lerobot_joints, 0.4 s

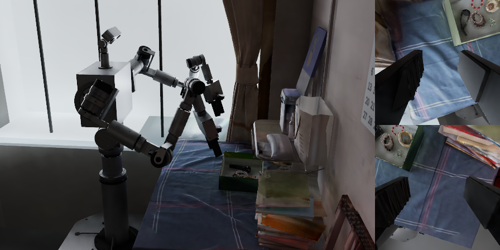R joints 152 -70 -79 -95 32 134 8, 467 -290 277, 33 11 -94, 33 -94 0, 71. L joints 26 71 -59 -102 -51 112 -52, 469 244 258, 33 -12 -94, -35 -94 0, 45. Camera 512 -1773 921, -10 93 -34, 99 11 0
{"right_j1.pos": 152.3, "right_j2.pos": -70.4, "right_j3.pos": -78.9, "right_j4.pos": -94.7, "right_j5.pos": 32.2, "right_j6.pos": 134.4, "right_j7.pos": 8.4, "right_grip.pos": 98, "left_j1.pos": 25.7, "left_j2.pos": 71.1, "left_j3.pos": -59.4, "left_j4.pos": -102.2, "left_j5.pos": -51.3, "left_j6.pos": 112.4, "left_j7.pos": -51.6, "left_grip.pos": 62}

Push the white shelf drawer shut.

{"right_j1.pos": 152.4, "right_j2.pos": -70.1, "right_j3.pos": -78.6, "right_j4.pos": -94.6, "right_j5.pos": 32.4, "right_j6.pos": 134.3, "right_j7.pos": 8.1, "right_grip.pos": 97, "left_j1.pos": 26.7, "left_j2.pos": 70.6, "left_j3.pos": -59.6, "left_j4.pos": -102.9, "left_j5.pos": -51.5, "left_j6.pos": 112.3, "left_j7.pos": -51.2, "left_grip.pos": 63}
